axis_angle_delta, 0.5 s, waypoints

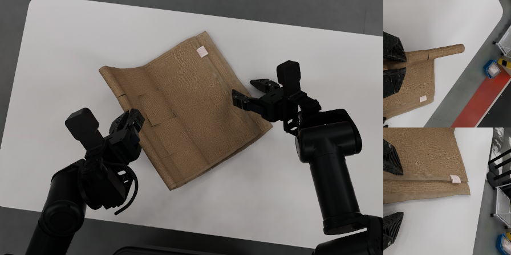R 628 -62 18, 42 62 -67, 58 -75 -32, 59. L 479 196 192, 70 1 -72, 42 -82 40, 10. Camera 255 22 1312, 19 3 -98, 14 -99 0

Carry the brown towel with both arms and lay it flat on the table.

right position: 0.2 0.2 0.0; rotation: 0.48 -0.88 -0.01 0.8; gripper: 6.0
left position: 0.0 0.0 0.0; rotation: 0.21 -0.66 0.72 0.1; gripper: 0.0
